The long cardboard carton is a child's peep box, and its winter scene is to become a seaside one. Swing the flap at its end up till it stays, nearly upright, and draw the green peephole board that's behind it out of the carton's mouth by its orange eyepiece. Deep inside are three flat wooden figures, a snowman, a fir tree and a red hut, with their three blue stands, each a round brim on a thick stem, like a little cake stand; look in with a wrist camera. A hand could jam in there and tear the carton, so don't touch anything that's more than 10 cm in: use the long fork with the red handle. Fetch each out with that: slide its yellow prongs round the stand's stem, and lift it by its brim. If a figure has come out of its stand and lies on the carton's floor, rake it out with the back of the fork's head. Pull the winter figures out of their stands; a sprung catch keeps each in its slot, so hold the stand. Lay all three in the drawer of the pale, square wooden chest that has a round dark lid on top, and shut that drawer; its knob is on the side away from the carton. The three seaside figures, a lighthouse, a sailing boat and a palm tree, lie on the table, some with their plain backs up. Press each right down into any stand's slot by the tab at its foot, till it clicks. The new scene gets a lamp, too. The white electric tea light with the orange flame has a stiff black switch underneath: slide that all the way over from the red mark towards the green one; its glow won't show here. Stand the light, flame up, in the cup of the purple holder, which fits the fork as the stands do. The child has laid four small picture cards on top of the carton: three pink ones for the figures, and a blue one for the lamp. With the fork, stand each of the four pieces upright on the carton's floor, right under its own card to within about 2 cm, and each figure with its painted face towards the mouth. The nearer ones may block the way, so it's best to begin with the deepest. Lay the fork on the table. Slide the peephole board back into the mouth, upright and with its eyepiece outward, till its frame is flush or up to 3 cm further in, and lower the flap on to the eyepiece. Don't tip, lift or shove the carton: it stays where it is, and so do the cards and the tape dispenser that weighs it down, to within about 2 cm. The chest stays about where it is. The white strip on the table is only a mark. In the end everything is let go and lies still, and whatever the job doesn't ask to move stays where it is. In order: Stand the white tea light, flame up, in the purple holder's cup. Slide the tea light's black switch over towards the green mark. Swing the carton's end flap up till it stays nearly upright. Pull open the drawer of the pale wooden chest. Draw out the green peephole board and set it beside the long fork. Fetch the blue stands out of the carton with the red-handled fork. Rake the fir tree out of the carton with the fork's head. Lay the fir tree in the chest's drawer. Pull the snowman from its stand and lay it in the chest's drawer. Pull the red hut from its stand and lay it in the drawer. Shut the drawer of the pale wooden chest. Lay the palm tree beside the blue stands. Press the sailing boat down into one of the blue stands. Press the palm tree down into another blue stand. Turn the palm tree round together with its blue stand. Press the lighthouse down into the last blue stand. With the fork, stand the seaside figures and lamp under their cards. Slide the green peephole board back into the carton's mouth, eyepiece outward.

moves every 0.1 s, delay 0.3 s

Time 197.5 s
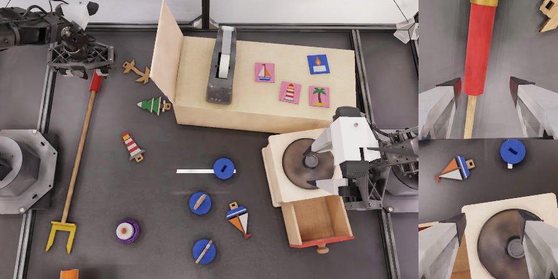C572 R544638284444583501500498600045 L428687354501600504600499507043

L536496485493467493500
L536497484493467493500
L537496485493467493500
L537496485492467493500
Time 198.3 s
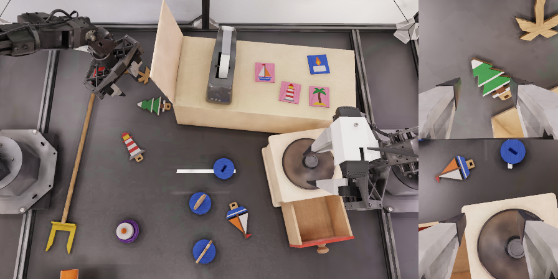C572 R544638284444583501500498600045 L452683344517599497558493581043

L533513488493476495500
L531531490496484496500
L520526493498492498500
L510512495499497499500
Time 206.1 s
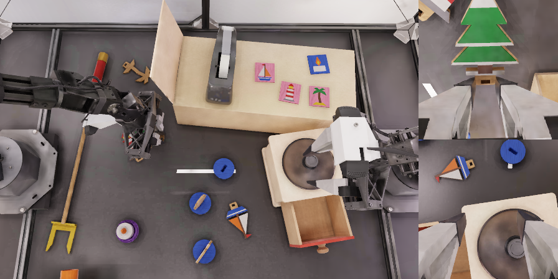C572 R544638284444583501500498600045 L471691311532594494516500599017

L522498478500505499490
L527500486500506500490
L532501493501506501490
L534501493501506502490
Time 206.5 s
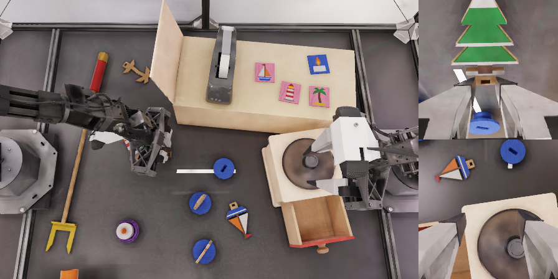C572 R544638284444583501500498600045 L477691301533594492522501598017

L530501493501506502490
L523499495501504501490
L515504498501503501490
L511507498
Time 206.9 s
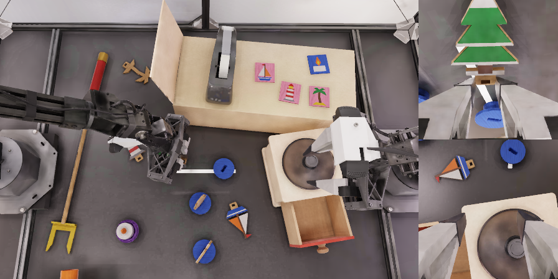C572 R544638284444583501500498600045 L486692298530595490529501596017

L509508499
L508506499500502499490
L508505499
L507504499
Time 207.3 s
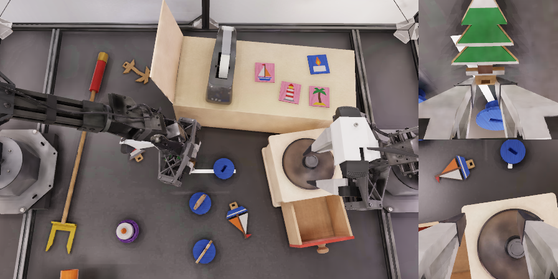C572 R544638284444583501500498600045 L490695297527596490531501595017

L505504500
L505504500
L504502500
L503500501
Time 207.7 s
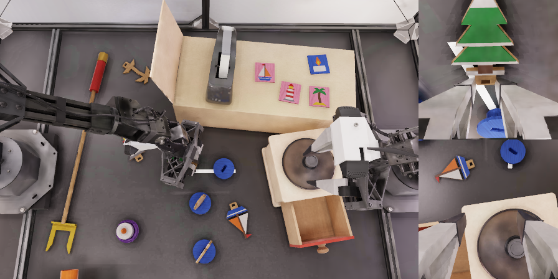C572 R544638284444583501500498600045 L491698296527596489533502594017

L502500500
hold
hold
hold
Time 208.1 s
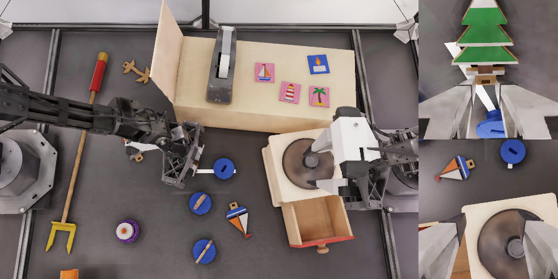C572 R544638284444583501500498600045 L492699296528595489533501594017

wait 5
L501499500501500500525
L501498500501500500525
L501496500500500500520
L500496501
L501476500
L501459500
L496447498505509497500
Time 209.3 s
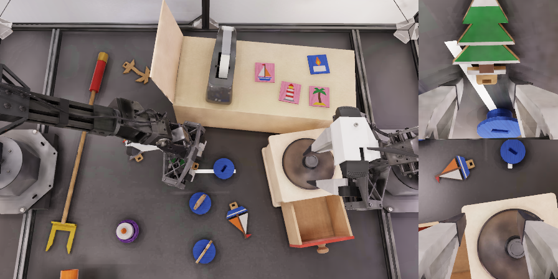C572 R544638284444583501500498600045 L492699296528596490534500594040

L490447496510519495500
L484456493513528494500
L479466490514531495500
L477473492514532496500
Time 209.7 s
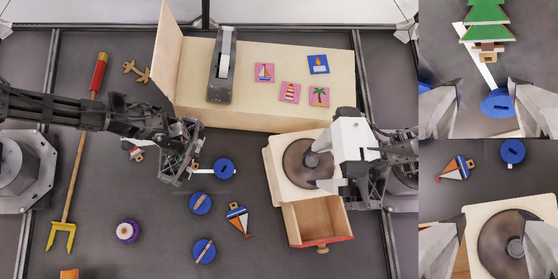C572 R544638284444583501500498600045 L491690296526596490536500593040

L477475492515532496500
L477475492515532496500
L478476493515532496500
L479477494515532496500
